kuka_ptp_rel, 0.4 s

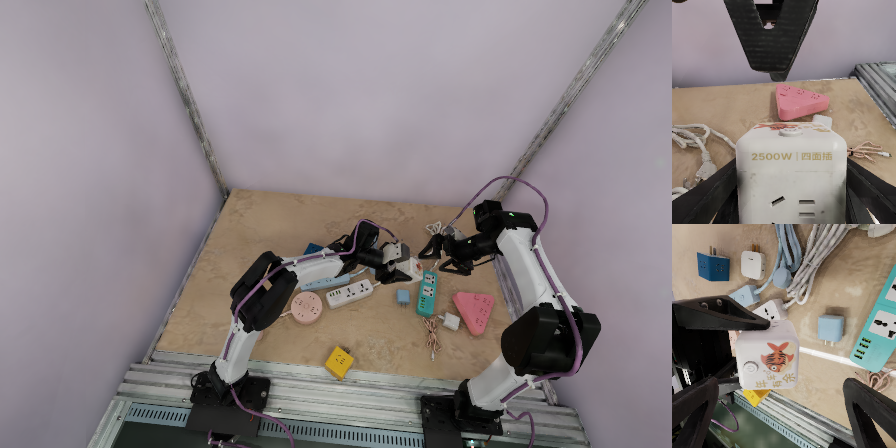R joints -2 100 96 -80 -35 4, 337 -220 222, 10 57 -81, -4 -82 -58, 84. L joints -42 121 85 8 47 22, 333 -157 177, -4 -95 -32, -100 5 -1, 57. Camera -90 42 871, 64 3 -77, 9 -100 3

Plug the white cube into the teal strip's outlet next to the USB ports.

R: PTP_REL {A1 -0.19, A2 0.19, A3 0.08, A4 -0.13, A5 -0.31, A6 -0.60}
R: GRIP(83.7)
L: PTP_REL {A1 0.32, A2 0.14, A3 -0.18, A4 0.79, A5 0.35, A6 -0.39}
L: GRIP(16.9)
